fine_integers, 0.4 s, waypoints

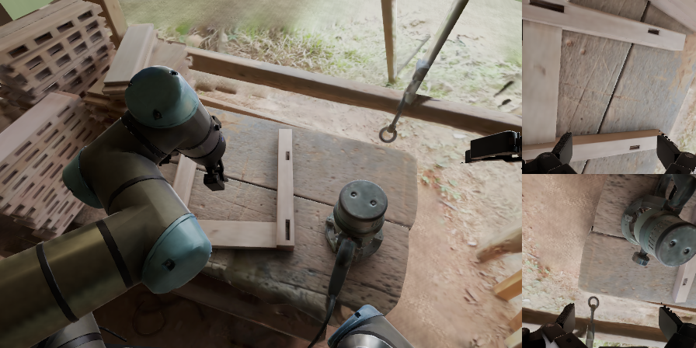R 369 -368 418, 47 -1 -88, 3 100 1, 87. L 445 113 271, 40 -8 -91, 91 14 39, 88. Camera 75 -2 761, 57 4 -82, 7 -100 0
36929,-36780,41764,476,26487,30,8741,44531,11325,27101,18248,20736,2935,8760

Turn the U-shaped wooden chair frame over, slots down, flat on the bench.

36929,-36780,41764,476,26487,30,8741,47140,2482,20101,25323,13882,3983,8760
